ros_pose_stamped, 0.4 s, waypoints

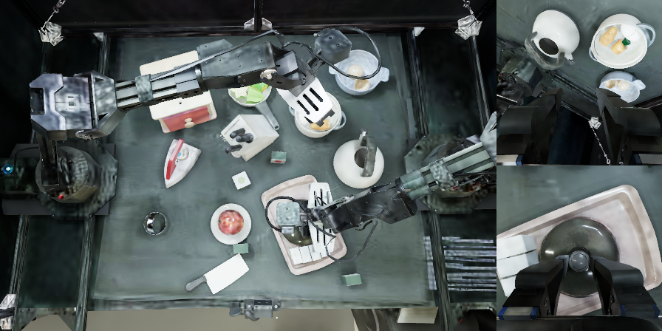R -116 -99 34, 0 34 -94, 100 -1 0, 26. L 91 -108 241, 3 -51 -86, 82 51 -27, 35. Camera -196 25 925, 24 1 -97, -1 -100 -1
right_pose: {position: {x: -0.1161, y: -0.0988, z: 0.0336}, orientation: {x: -0.699, y: -0.694, z: -0.122, w: 0.122}}
right_gripper: {position: 0.0261}
left_pose: {position: {x: 0.0909, y: -0.1082, z: 0.2411}, orientation: {x: 0.440, y: 0.857, z: -0.229, w: 0.137}}
left_gripper: {position: 0.0352}

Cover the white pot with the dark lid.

right_pose: {position: {x: -0.1161, y: -0.0988, z: 0.0336}, orientation: {x: -0.700, y: -0.693, z: -0.122, w: 0.123}}
right_gripper: {position: 0.0192}
left_pose: {position: {x: -0.0260, y: -0.0047, z: 0.1817}, orientation: {x: 0.413, y: 0.893, z: -0.146, w: 0.101}}
left_gripper: {position: 0.0350}
